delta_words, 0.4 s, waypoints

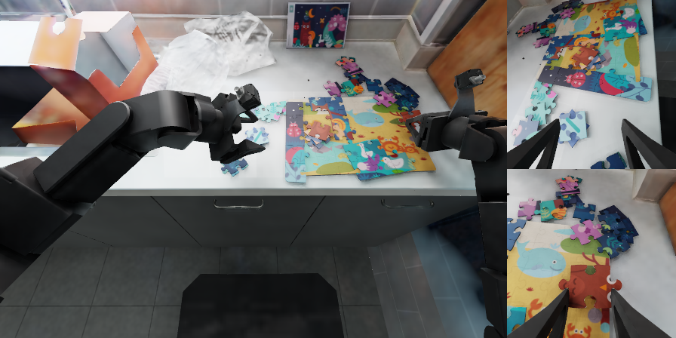R 366 379 334, -6 60 80, 99 -6 12, 42. L 4 351 279, 75 59 30, 20 22 -95, 62. Base. Camera 430, 0 87 50, 100 0 0

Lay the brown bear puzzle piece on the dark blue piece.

R left 61 up 9 near 12 tipaway 2 ccw 19 tipright 2 close 5 L right 34 up 19 away 20 tipaway 6 cw 11 tipleft 2 open 1 B500500500
